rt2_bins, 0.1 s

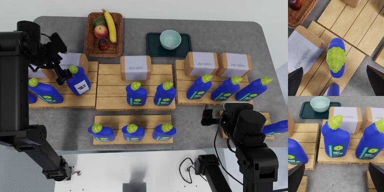R 198 -304 297, 79 -1 -61, -1 -100 0, 88. L 377 259 271, 27 -31 -91, -83 -56 -6, 87. Camera -7 8 932, 37 -7 -93, -4 -100 6

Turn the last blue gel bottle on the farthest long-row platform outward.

0 128 128 128 128 128 128 1 129 127 122 128 130 128 0
